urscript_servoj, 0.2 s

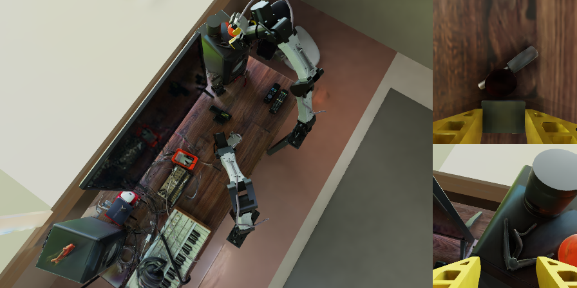R joints -11 122 149 -69 -18 -18, 523 -362 371, 76 18 -62, 25 -97 3, 41. L joints -41 117 75 -35 16 49, 288 8 21, -1 -34 -94, -100 2 0, 30. Camera 221 236 1251, 11 -17 -98, -83 -55 0
servoj([-0.1963, 2.1253, 2.5995, -1.1964, -0.3200, -0.3163]) # right
rq_move(142) # right
servoj([-0.7123, 2.0386, 1.3094, -0.6137, 0.2779, 0.8497]) # left
rq_move(173) # left

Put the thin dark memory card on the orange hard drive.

servoj([-0.7004, 1.9349, 1.3395, -0.6733, 0.2788, 0.8604]) # left
rq_move(255) # left
